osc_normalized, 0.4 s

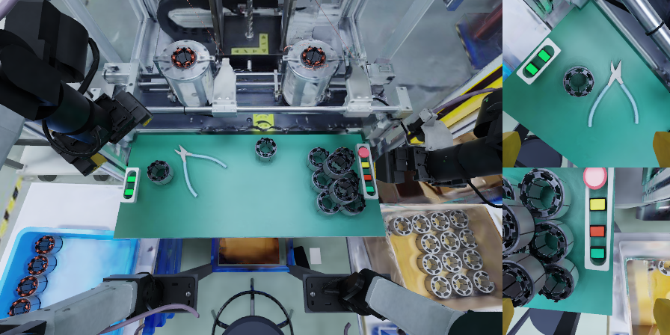R 248 -324 126, 17 15 -97, -1 -99 -15, 94. L 290 243 204, 22 9 -97, 72 -69 10, 91. Camera 92 0 591, 34 0 -94, 0 -100 0

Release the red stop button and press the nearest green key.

[0.003, -0.001, 0.002, -0.009, -0.011, 0.003, -0.99, 0.000, 0.000, 0.000, 0.000, 0.000, 0.000, -0.95]
